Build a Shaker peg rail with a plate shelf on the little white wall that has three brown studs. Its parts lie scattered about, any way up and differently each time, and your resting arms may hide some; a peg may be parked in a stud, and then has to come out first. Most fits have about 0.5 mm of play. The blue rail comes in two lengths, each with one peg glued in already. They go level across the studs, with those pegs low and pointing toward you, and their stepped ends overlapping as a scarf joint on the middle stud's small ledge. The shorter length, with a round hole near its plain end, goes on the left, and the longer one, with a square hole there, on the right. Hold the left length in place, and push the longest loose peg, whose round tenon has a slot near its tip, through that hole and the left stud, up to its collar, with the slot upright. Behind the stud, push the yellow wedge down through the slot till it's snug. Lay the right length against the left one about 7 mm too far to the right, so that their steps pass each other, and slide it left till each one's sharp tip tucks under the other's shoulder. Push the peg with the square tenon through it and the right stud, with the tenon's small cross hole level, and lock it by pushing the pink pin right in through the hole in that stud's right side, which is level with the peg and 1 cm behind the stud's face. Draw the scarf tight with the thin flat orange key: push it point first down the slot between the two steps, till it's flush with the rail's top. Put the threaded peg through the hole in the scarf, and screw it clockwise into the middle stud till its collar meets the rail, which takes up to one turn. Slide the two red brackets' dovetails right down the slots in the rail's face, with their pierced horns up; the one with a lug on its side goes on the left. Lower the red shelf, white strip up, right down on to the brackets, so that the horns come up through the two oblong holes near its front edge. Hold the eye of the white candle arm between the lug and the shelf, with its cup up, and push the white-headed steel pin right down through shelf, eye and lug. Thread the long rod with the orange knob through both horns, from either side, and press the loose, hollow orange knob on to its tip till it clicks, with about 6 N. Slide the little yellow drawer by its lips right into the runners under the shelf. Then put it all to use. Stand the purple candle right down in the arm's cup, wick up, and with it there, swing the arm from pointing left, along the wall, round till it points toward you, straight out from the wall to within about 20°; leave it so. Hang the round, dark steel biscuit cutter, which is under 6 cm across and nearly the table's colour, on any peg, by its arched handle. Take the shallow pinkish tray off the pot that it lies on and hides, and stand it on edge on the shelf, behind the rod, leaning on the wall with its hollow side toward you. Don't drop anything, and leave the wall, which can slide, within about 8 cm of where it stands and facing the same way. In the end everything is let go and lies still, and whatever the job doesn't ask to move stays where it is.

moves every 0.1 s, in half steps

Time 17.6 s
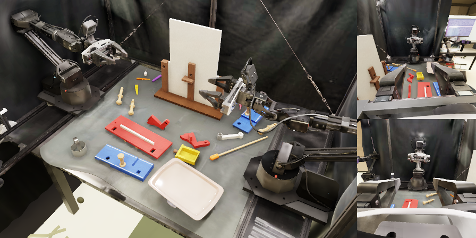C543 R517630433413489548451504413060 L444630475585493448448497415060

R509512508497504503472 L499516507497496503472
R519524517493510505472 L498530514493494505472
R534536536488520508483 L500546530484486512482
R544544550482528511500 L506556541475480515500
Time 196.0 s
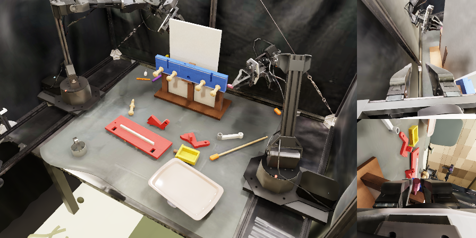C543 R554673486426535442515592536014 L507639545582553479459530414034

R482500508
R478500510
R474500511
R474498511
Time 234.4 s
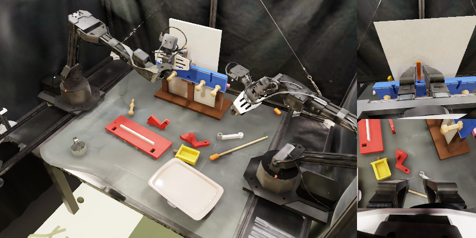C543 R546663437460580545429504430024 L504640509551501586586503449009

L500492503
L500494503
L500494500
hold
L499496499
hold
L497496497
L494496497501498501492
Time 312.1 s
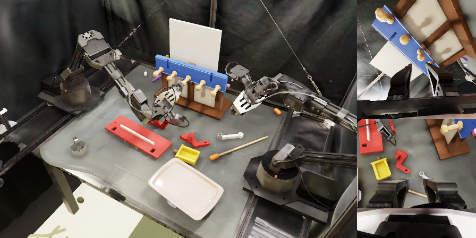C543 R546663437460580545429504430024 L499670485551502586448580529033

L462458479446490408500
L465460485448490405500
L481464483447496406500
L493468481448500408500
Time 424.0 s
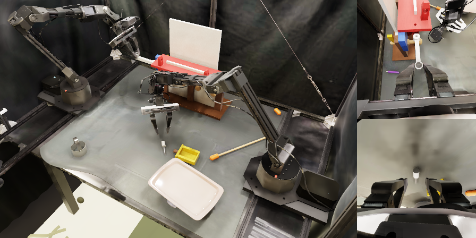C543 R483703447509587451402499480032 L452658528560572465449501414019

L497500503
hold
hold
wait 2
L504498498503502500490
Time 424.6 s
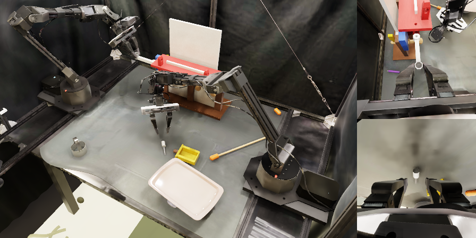C543 R483703447509587451402499480032 L452658528560573466449502414019

L507498495
L508498494
L507498493
L507496493
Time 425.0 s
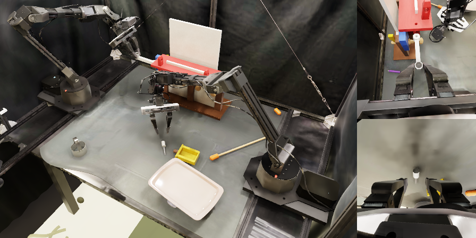C543 R483703447509587451402499480032 L452658528560573467449503414019

L507498493
L508496494
L508496494
L508496494
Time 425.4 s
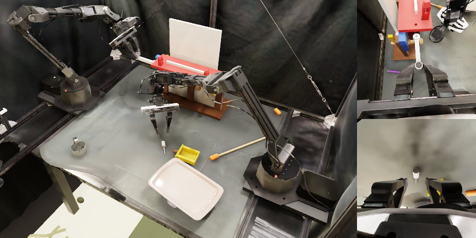C543 R483703447509587451402499480032 L453658528560573467449503414019

L508498494
L511496494
L512498492
L512496492
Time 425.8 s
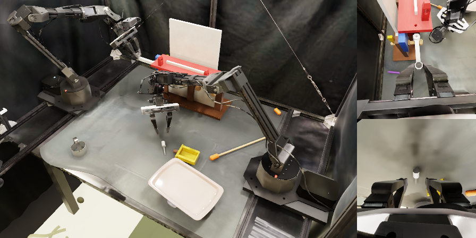C543 R483703447509587451402499480032 L454658527560573467449502414019

L514496494
L517496493
L519494490
L500500500500500500490
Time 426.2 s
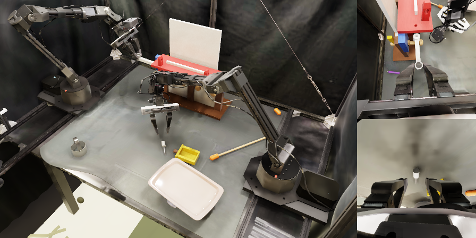C543 R483703447509587451402499480032 L454658527559574467449503414019

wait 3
L503498500
L503498500
L501496499
L503496497
L504494498
L504494498
L504492498
L506492500
L506492500
L506492500
L506492500
L506492500
L506492500
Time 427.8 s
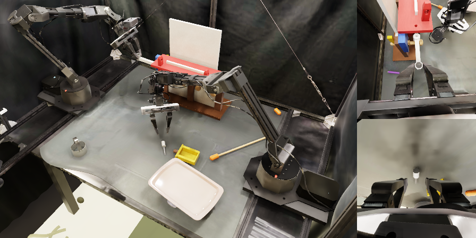C543 R483703447509587451402499480032 L454658527559573467449502414019

L504494498
L504496498
L503498497
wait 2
L504498498
L506496497
L504498496
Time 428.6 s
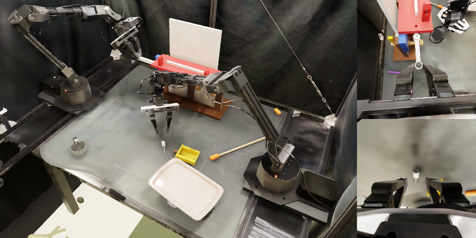C543 R483703447509587451402499480032 L454658527559574467449502414019

L505498494500502497490
L508498494
L510498492
L510498492
L500500500500500500490
hold
L500500500
hold
L499500501
L496500502
L497500503500498497490
L496500502
L496500502
L496500502
L494500500
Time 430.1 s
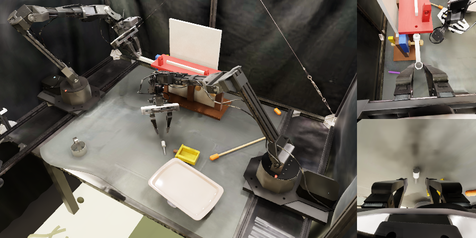C543 R483703447509587451402499480032 L454657527560573467449503414019

L496498502
L494504500
L496504502
L496504502
L496504502
L496502502
L496502502
hold
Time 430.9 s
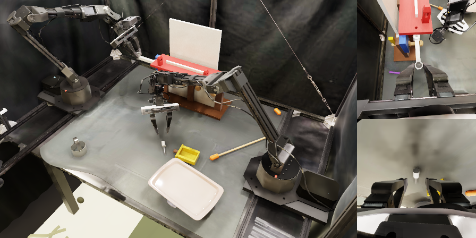C543 R483703447509587451402499480032 L454657527560573467450503414019

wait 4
L501502499
L504502498
L504502498500502500490
L506500497
L506500497
L507500495
L507500495
L508500494
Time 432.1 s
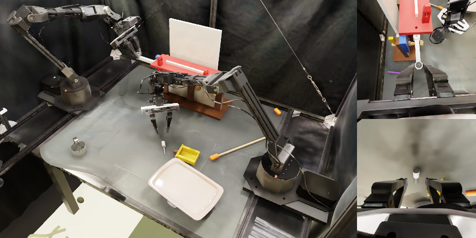C543 R483703447509587451402499480032 L454657527560573468450503414019

L511500494
L514500494
L515500492
L514500491
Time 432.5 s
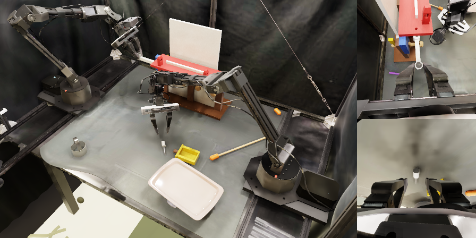C543 R483703447509587451402499480032 L455657526560573468450503414019

L515500492
L515500492
L515500492
L515500492
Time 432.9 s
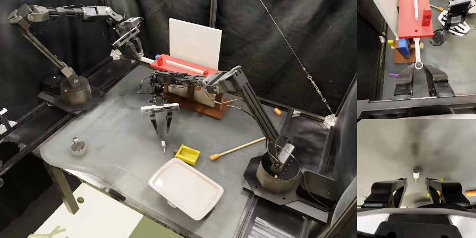C543 R483703447509587451402499480032 L457657525561573468450504414019

L512500492
L511500494
L510500495
L511500494
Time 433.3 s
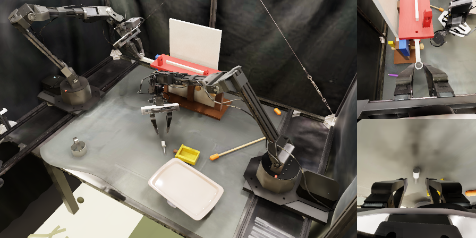C543 R483703447509587451402499480032 L458657525561573468450504414019

L510500495
L508502494
L500500500500500500490
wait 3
L501502499
L503502497
L506500497499502499490
L505500494
L507500495
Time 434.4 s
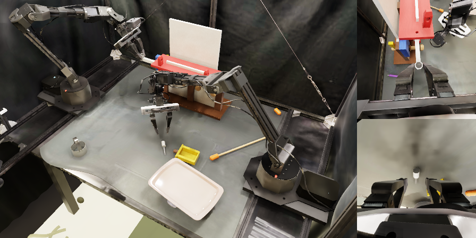C543 R483703447509587451402499480032 L458658525561572467450503413019

L507500495
L504500496
L503500497
L501500496
L501500496
hold
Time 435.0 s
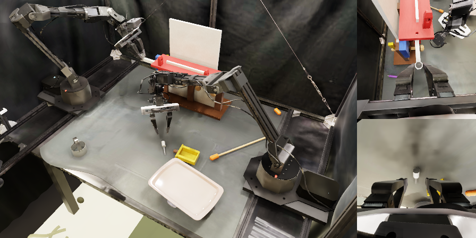C543 R483703447509587451402499480032 L459658525561572467450503414019

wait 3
R501508499
R503514494
R503516494
R505520491
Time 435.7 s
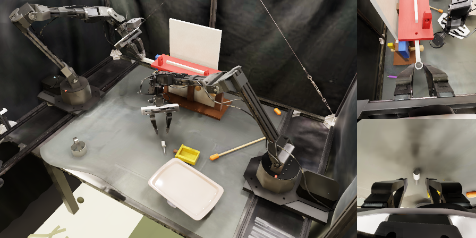C543 R483704447508587451402498481032 L459658524561572467449503414019

R505520488
R504520487
R502520486
R503522484
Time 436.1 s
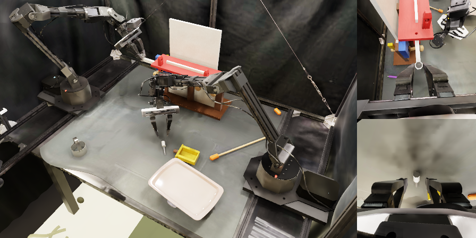C543 R483706447508587452402498481032 L459658524561572467449503414019

R505518486
R505520486
R503522484
R504520487
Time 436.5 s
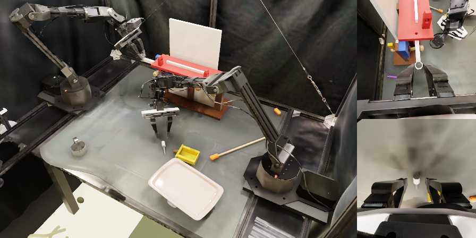C543 R483708446507587452402498481032 L459658524561572467449503414019

R505522486
R506524484
R505522486
R505520486
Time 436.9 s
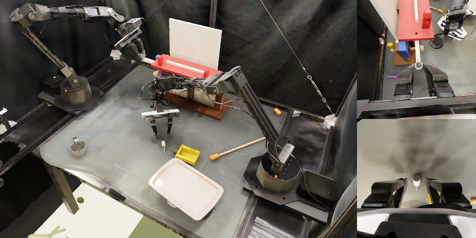C543 R483710445507587452402498481032 L459658524561572467449503414019

R505522486
R505522488
R505522488
R506524487497500494500
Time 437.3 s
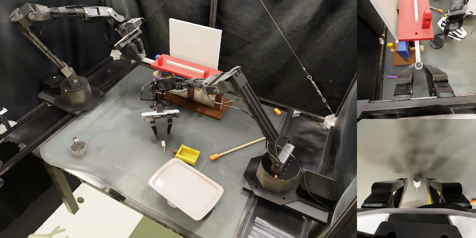C543 R483710445507588452402497481032 L459658524561572467449503414019

R508526485497500494500
R506526487497500494500
R506526487497498494500
R508524488497498494500
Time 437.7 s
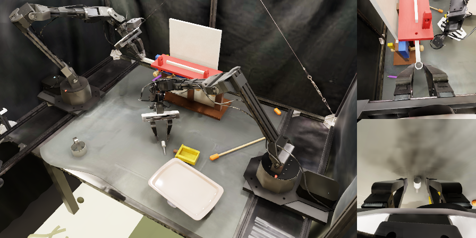C543 R483711445507588452402498481032 L459658524561572467449503414019

R508522488497500494500
R508522488496500496500
R508520488497500494500
R508520488497500494500
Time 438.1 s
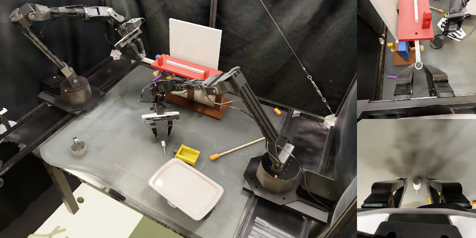C543 R483712444508587452402498481032 L459658524561572467449503414019

R505514491
R503510494
R503508497
R500500500500500500500
R500500500
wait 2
R501502499500500500467
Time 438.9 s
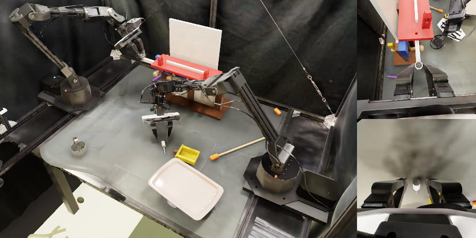C543 R483713444508587452402499481026 L459658524561572467449503414019

R501502499500500500467
R500500500500500500481
R499502501500500500487
R497500500500500500487
R497500500500500500487
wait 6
R500486500 L501498499
R500470500 L501496499
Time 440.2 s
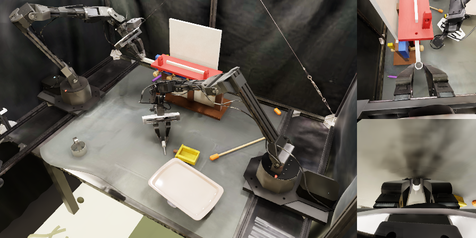C543 R484713443509587451402499481013 L459658524561572467449503414019

R499452501
R495434506503500503490
R487412521511496512490
R480398531517492520490
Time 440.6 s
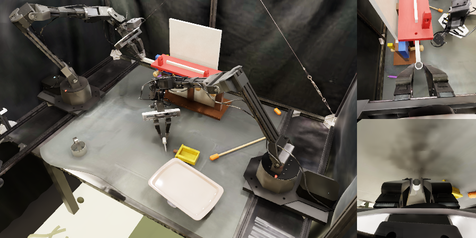C543 R484706444509587452402499480013 L459657524561572467449504414019

R481376545524488527490
R483360552531484531490
R489350563540484531490
R495350571545486530490
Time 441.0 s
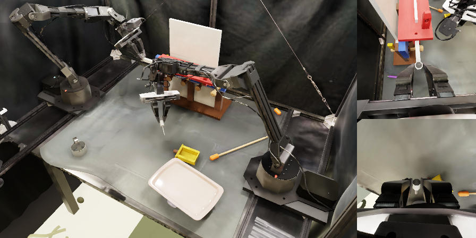C543 R482687451500595467405490469013 L459657524561572467449503414019

R503356583552490526490
R511362596558494522490
R514368607562500521490
R517374615565502518490
